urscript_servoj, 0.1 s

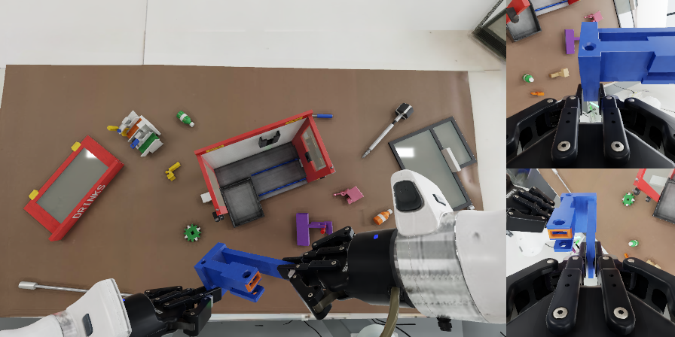R joints 22 -15 2 -98 39 92 -10, 368 -39 485, -17 62 -77, 55 -58 -59, 11. L joints -24 -43 -7 -135 -43 114 -14, 311 81 401, 9 -67 -74, -7 -74 67, 20. Camera 451 20 890, 14 -2 -99, 0 -100 2
servoj([0.3926, -0.2682, 0.0374, -1.7131, 0.6743, 1.6001, -0.1770]) # right
rq_move(222) # right
servoj([-0.4137, -0.7454, -0.1282, -2.3550, -0.7549, 1.9890, -0.2495]) # left
rq_move(197) # left

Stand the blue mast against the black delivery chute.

servoj([0.3941, -0.2682, 0.0361, -1.7131, 0.6743, 1.6001, -0.1785]) # right
rq_move(255) # right
rq_move(244) # left
